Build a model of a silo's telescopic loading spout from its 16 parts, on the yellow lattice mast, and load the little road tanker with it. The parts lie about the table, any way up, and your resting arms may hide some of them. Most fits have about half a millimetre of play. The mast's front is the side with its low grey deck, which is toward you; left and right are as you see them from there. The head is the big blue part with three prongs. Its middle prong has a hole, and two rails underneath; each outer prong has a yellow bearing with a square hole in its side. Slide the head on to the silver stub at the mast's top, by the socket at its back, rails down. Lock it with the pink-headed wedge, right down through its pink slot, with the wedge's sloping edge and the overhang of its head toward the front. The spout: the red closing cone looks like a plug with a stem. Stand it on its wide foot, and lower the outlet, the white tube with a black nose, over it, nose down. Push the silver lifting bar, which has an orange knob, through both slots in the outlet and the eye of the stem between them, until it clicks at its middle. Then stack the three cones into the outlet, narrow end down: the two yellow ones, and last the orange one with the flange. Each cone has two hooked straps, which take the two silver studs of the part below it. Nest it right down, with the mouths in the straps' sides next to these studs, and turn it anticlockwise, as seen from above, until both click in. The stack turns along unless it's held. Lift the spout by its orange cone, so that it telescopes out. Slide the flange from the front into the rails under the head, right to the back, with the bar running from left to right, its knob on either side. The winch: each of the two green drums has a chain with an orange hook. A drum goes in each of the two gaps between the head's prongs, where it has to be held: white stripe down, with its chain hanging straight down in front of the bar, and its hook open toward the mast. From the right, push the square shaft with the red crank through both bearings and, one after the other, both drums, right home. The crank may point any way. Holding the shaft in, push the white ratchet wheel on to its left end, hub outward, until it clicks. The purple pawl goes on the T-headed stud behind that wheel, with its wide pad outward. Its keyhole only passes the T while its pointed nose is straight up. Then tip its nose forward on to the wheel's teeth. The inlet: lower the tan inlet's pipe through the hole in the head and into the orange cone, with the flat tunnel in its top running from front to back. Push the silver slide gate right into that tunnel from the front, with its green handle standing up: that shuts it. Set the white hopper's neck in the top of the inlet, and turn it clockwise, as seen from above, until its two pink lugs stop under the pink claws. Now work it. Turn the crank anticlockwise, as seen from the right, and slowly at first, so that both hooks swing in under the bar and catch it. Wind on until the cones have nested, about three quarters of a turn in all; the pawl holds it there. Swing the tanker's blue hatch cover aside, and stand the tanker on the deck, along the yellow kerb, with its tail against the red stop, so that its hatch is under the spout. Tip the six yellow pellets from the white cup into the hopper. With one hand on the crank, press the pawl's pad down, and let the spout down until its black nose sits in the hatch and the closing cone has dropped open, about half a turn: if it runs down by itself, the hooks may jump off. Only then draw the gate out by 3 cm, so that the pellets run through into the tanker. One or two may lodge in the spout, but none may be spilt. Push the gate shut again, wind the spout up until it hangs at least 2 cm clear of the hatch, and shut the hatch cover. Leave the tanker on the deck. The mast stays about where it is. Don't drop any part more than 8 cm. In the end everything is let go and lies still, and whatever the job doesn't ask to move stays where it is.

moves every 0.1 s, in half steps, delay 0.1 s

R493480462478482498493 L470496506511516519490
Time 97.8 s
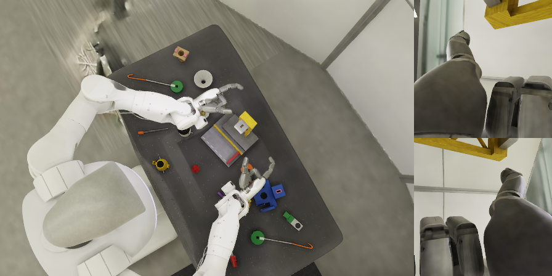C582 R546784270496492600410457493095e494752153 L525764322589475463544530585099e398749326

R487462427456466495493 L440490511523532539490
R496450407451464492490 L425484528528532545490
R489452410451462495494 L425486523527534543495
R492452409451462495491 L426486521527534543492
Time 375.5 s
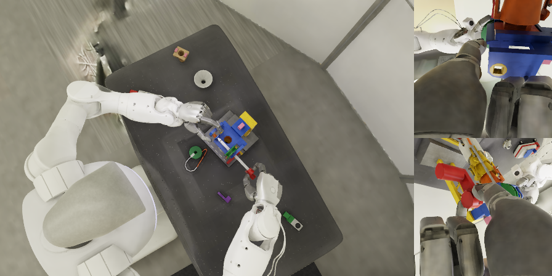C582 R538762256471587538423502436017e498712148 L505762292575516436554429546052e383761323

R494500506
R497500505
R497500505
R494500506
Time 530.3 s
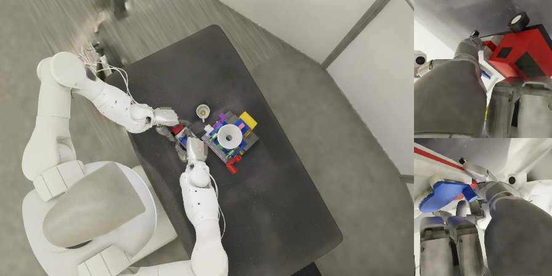C582 R471803292449577539439500420024e501729185 L471812301540581457573500568066e382719334

R496506502
R499502502498500499495
R500500500498500499495
R500500500500500500493
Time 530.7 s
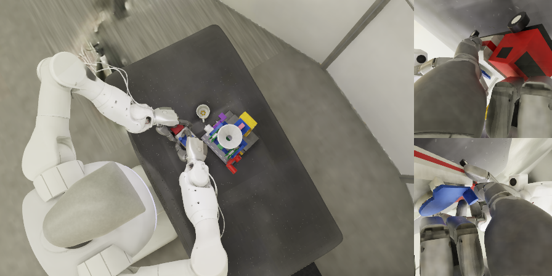C582 R470804293449577539439500420019e501730186 L471812301540581457573500568066e382719334

R500502500500500500494
R500502500500500500495
R501500498500500500495
R501500498500500500495
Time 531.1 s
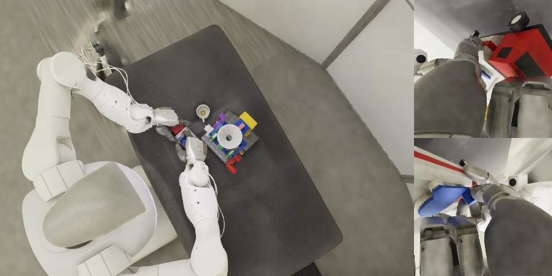C582 R470804293449577538440500420012e501730186 L471812301540581457573500568066e382719334

R502502501500502500495
R502502501500502500495
R503500499500500500507
R501500498
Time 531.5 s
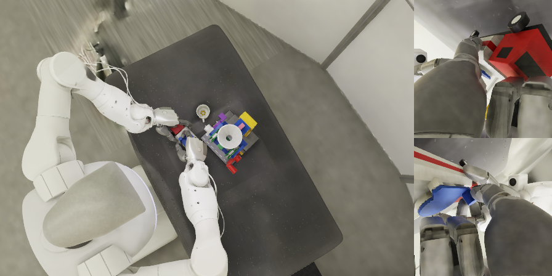C582 R470804293449577539439500420012e501730186 L471812301540581457573500568066e382719334

hold
hold
hold
R499500497
R494500494
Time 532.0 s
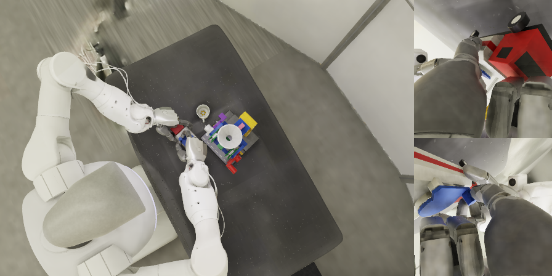C582 R470804293449577539440500420012e501730185 L471812300540581457573500568066e382719334

R492500487
R489500481
R491500477
R492500476
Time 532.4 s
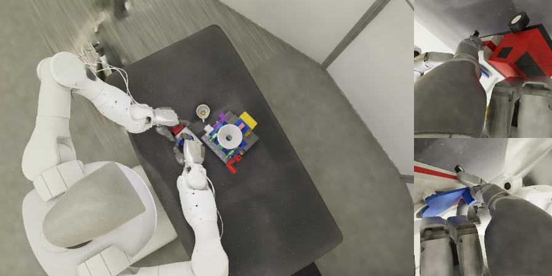C582 R468804289449577539440500420012e501729183 L471812300540581457573500568066e382719334

R496500483
R500500481
R500500474
R502500478
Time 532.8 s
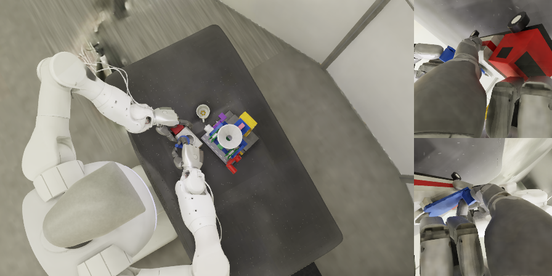C582 R466804285449577538440500420012e502728180 L471812301540581457573500568066e382719334

R506500480
R508500477
R508500477
R510500480
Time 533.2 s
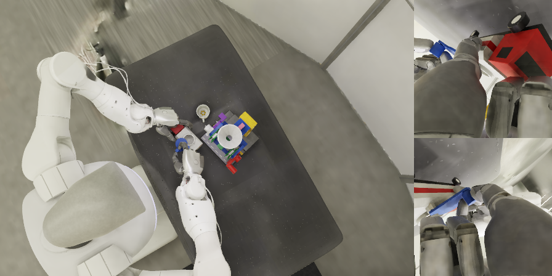C582 R467804280449577539440500420012e502727176 L471812301540581457573500568066e382719334

R513500484
R511500486
R510500488
R507500493
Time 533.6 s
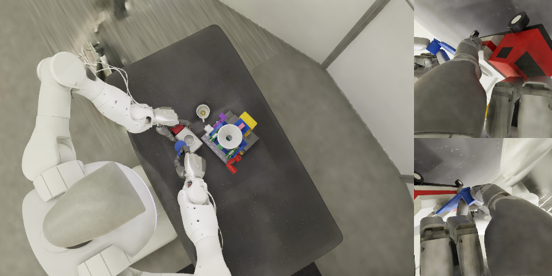C582 R469804276449577539440500420012e503726173 L471812301540581457573500568066e382719334

R506500494
R509500494
R510500492
R510500492
